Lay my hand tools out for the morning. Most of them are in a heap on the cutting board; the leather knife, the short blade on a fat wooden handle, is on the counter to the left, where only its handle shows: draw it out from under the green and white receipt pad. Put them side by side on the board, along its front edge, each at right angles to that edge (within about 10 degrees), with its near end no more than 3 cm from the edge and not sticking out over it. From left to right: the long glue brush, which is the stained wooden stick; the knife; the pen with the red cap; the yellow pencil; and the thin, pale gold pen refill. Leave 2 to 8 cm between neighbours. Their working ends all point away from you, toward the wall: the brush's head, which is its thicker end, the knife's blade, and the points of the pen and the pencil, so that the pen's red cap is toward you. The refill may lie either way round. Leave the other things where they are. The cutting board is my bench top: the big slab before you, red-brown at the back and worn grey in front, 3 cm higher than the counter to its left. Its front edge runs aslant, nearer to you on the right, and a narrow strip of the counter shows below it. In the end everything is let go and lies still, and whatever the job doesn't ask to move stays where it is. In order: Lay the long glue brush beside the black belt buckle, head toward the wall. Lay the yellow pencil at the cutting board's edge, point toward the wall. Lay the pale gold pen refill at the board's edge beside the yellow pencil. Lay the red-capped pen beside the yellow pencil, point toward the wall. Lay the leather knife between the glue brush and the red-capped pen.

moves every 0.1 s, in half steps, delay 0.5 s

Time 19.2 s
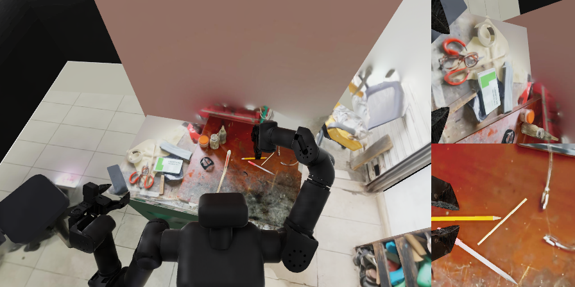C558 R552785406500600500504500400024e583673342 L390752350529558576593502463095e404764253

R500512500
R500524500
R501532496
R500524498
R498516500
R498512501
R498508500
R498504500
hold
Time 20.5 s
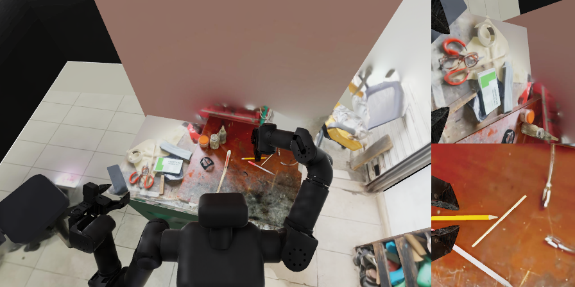C558 R553791405500600500503500400024e583676343 L390752350529558576593502463095e404764253

R500502500498500500495
R500502500500500500495
R499502498500500500495
R499496498
R499488498
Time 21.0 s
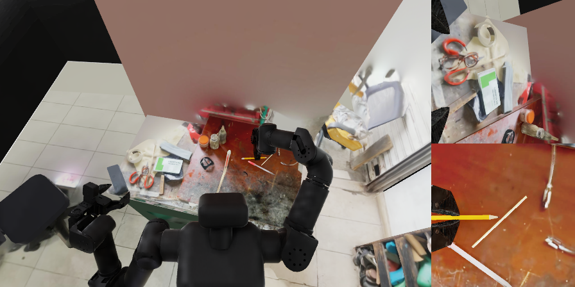C558 R553791405500600500504500400006e583676343 L390752350529558576593502463095e404764253

R500478498
R500470498
R500468500
R500468500
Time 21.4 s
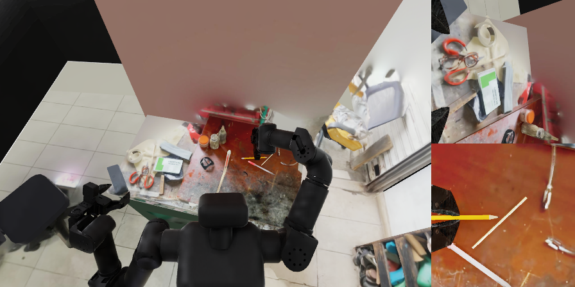C558 R553791406500600500504500400007e583676343 L390752350529558576593502463095e404764253

R500468500
R500468500
R500480500
R498490500
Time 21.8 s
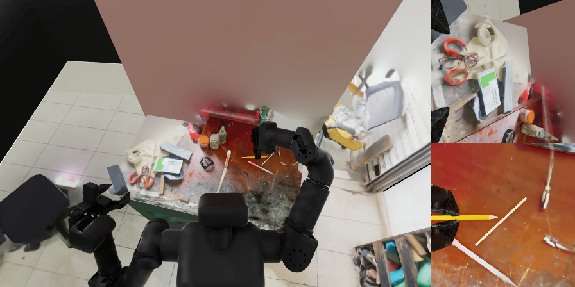C558 R553787405500600500504500400007e583674342 L390752350529558576593502463095e404764253

R499498498
hold
hold
R499498496500496500495e502498499
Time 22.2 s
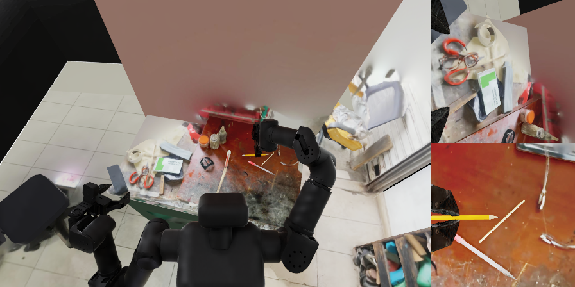C558 R553781406500600500504500400007e583671341 L390752350529558576593502463095e404764253

R499500487501486496495e504492493
R498502475503474495495e507484487
R494506461504462493495e511478482
R491506446504452491495e514474477
R483508430504444493495e518470472
R480508410501438494495e519468468
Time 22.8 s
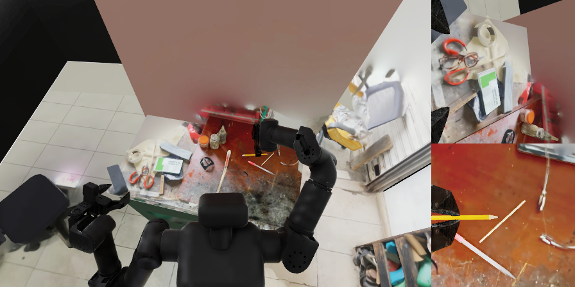C558 R553781405500600500505500400007e584670340 L390752350529558576593502463095e404764253

R476510393499436498495e519468466
R473510379496436499495e520468464
R474508369494438500495e517472465
R475508364491440504495e517474465
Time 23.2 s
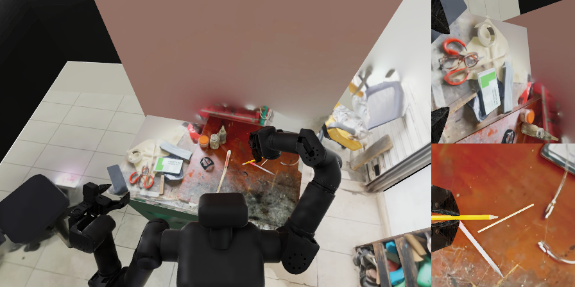C558 R551782396506600505538503407006e586666337 L390752350529558576593502463095e404764253

R482504369491448504495e516478469
R488502385491458504495e513482472
R491500413493468504495e509488480
R497498448496482501495e505492487
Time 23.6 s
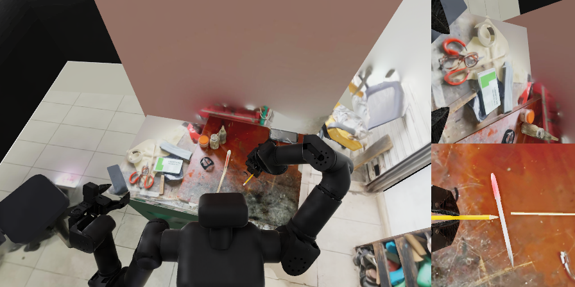C558 R545785374505600507576501435006e589660330 L390752350529558576593502463095e404764253

R499498479498492500495e503498495
hold
hold
hold
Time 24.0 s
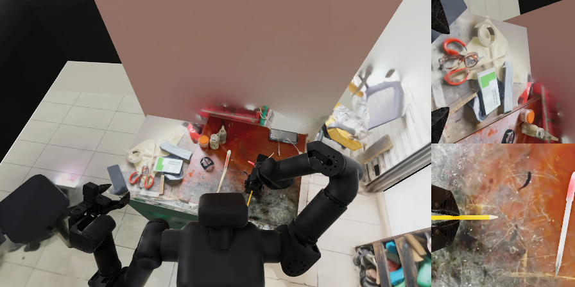C558 R541787349501600501594500467007e592656324 L390752350529558576593502463095e404764253

hold
R498510500
R498520500
R500518498
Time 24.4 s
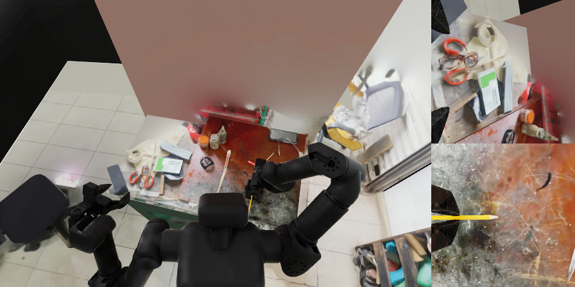C558 R541786344500600500596500473007e593655323 L390752350529558576593502463095e404764253

R500512498e475490508
R502510500e470486505
R506506501
R503504503
R501502502500502500514
R501502502500502500513e490494499
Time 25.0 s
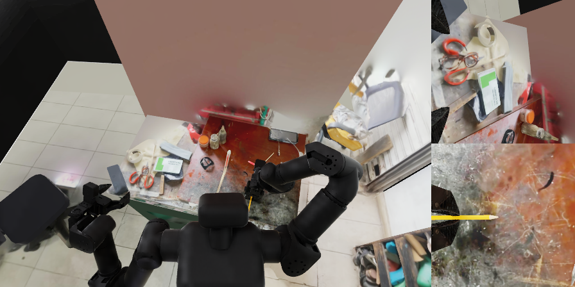C558 R541789344500600500596500473007e592656325 L390752350529558576593502463095e404764253

R501502502500502500511e490494499
hold
hold
hold
